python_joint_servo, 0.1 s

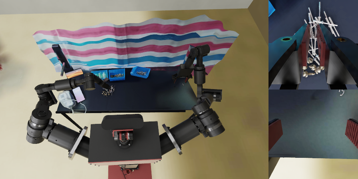R joints -69 60 125 -111 45 143 16, 439 -434 143, -1 0 -100, 1 -100 0, 86. L joints 33 63 -34 -101 -51 79 -42, 469 146 44, 25 -23 -94, -68 -73 0, 11. Camera -195 -32 1288, 45 -3 -89, -4 -100 1
right.servo_j([-1.211, 1.053, 2.177, -1.929, 0.785, 2.491, 0.278])
right.gripper.move(0.086)
left.servo_j([0.582, 1.108, -0.592, -1.759, -0.891, 1.379, -0.733])
left.gripper.move(0.011)

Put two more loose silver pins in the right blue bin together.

left.gripper.move(0.007)
